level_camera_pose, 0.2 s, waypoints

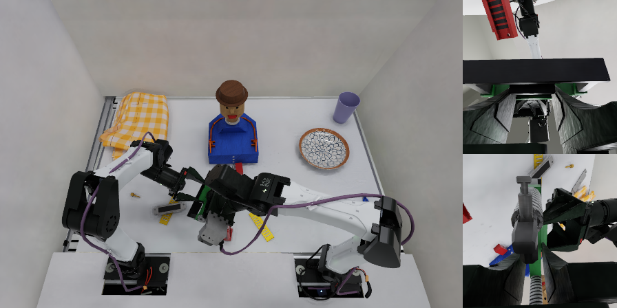R -71 724 301, -60 79 12, -76 -61 24, 20. L -100 750 329, 86 39 -32, 40 -16 90, 52. Camera 935, -2 85 53, 100 2 0
R482681325440579512424439524020 L475688332586539468540484590052

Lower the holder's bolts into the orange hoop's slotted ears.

R482681325440579512424439523000 L475688332586539468540484590011
